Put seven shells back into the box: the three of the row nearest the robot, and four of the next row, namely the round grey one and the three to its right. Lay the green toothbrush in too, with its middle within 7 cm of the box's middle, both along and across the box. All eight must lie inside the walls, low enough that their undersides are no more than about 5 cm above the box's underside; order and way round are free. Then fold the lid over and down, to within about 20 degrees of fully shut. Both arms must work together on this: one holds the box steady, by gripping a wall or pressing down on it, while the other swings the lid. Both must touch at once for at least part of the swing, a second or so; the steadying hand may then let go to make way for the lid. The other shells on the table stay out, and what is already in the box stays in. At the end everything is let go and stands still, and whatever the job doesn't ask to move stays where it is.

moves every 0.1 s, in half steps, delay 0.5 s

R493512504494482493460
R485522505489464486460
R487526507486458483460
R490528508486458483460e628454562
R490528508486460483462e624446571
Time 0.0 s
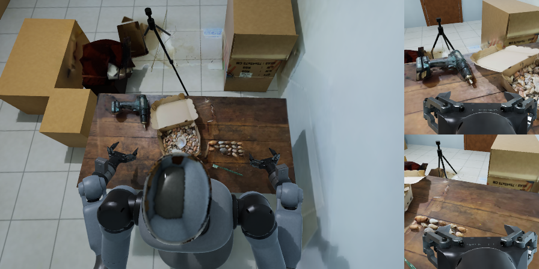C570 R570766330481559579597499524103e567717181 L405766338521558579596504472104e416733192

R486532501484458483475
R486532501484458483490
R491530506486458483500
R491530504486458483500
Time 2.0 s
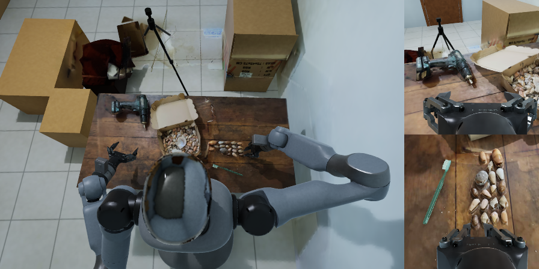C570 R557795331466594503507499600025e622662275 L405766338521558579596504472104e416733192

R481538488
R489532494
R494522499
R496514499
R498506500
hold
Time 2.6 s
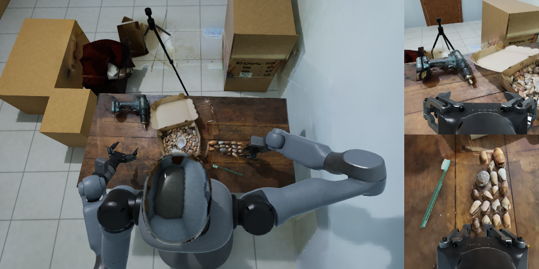C570 R554801330466594503507499600025e621663279 L405766338521558579596504472104e416733192

hold
hold
hold
R500500500498500500475
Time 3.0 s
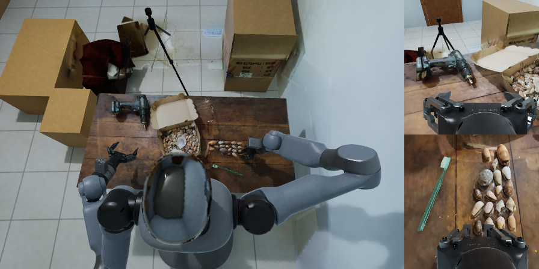C570 R553804330466594503507499600025e620664283 L405766338521558579596504472104e416733192

R500500500498500500475
R500500500500500500486
R500500498500500500488
R500500498500500500488
R500500498500500500488
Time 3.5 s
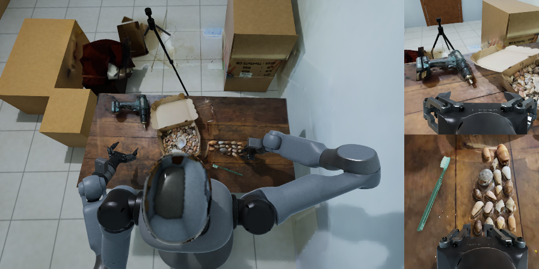C570 R553804330466594503507500600015e619664283 L405766338521558579596504472104e416733192

R498458498
R496416501
R466390514503494503490
R442386515501486506490
R408410520500480510490
R387440527500476510490
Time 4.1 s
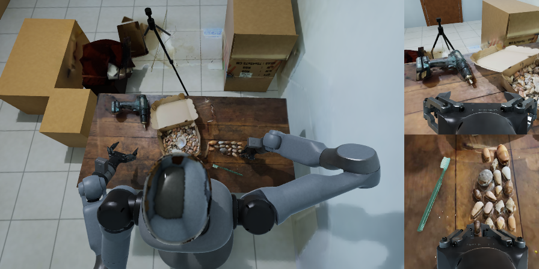C570 R554801329466594502507501600013e620662281 L405766338521558579596504472104e416733192

R376476523500474510490
R372498524500476510490
R374506522498476509490
R373506526498474511490
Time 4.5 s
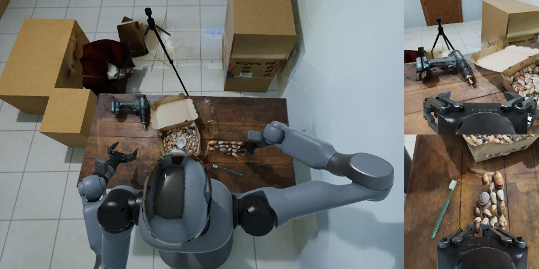C570 R542780333462592499499501600014e619658279 L405766338521558579596504472104e416733192

R373514526498476511490
R375520526498478509490
R388544514499484506490
R405566505501492504490e429566567
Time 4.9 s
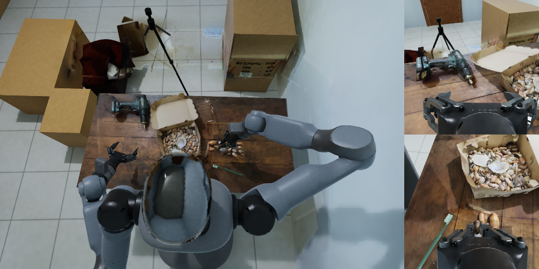C570 R515777337456589491481500598014e607654301 L405766338521558579596504472104e416733192

R434572490e449566546
R452568488
R470552492
R480538492
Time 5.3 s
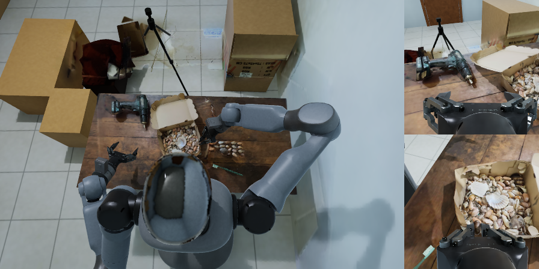C570 R492780341452586483466499594014e592658319 L405766338521558579596504472104e416733192

R492518500
R500510500
R505508497
R505508497
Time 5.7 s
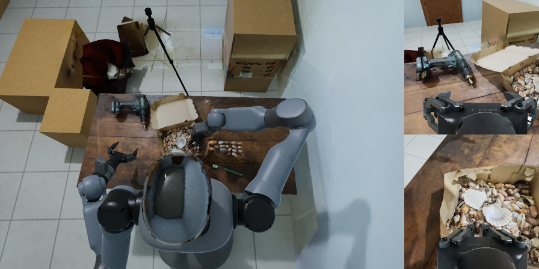C570 R477795338451585482464499593014e581669328 L405766338521558579596504472104e416733192

R505508497
R505508497
R505508497
R505508497
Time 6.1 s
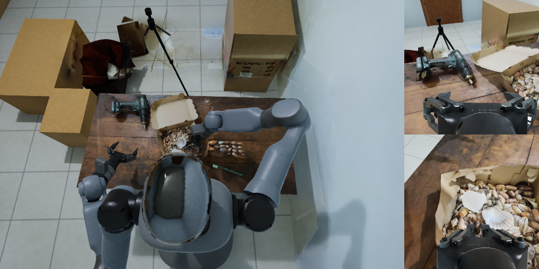C570 R476796339451585483464499593013e580672329 L405766338521558579596504472104e416733192

R505506497498498498514
R505504497498498498513
R524470505500500498510
R540434514
R570418521502504498500
R589420515502508498500
R609450503503516493500
R621476492502520489500
R625498481500520490500
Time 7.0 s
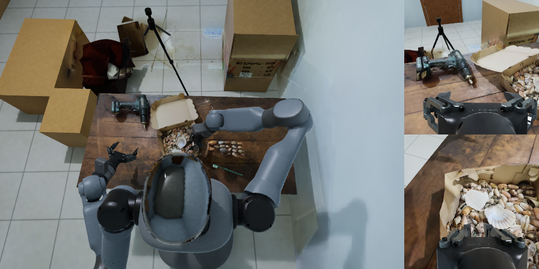C570 R480790340452586481464500593025e584668326 L405766338521558579596504472104e416733192

R625506483502520489500
R625520481501522487500e570512407
R621528484502522489500e562520409
R617540482500522492500
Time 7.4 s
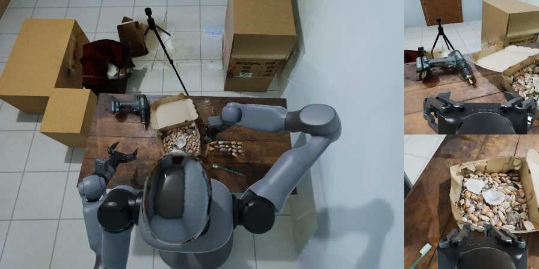C570 R502779342454588488474500597025e599658312 L405766338521558579596504472104e416733192

R615546485500522490500
R600546488500518492500
R589544493501512494500
R565532496502506498500
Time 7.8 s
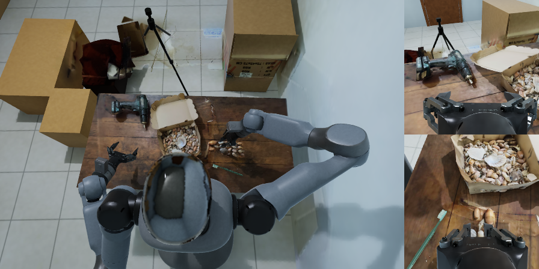C570 R529783339460592496489500599025e613658294 L405766338521558579596504472104e416733192

R548524496
R524512497
R510506498
hold
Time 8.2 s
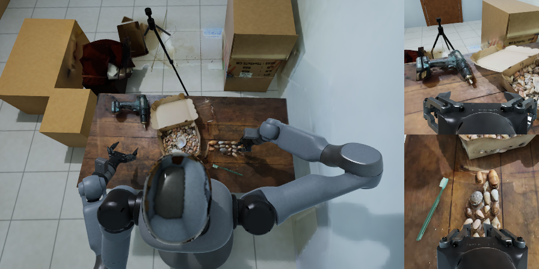C570 R550792336465594501501500600025e620662281 L405766338521558579596504472104e416733192

hold
R494520499
R487538499
R487538497
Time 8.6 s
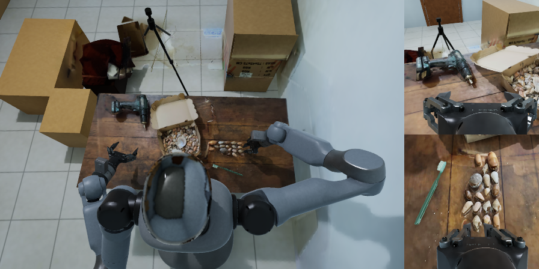C570 R556795336465594502503499600025e621664279 L405766338521558579596504472104e416733192

R490530500
R492520502
R496514501
R498506500
hold
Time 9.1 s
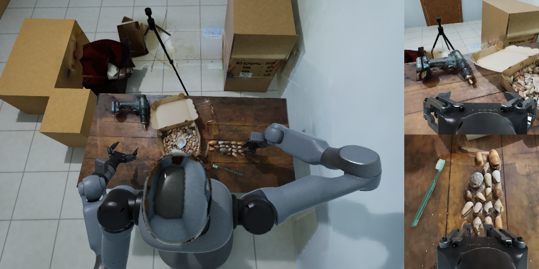C570 R554801336465594502503499600025e620665283 L405766338521558579596504472104e416733192

hold
hold
R498500502500500500475
R500500502500500500475
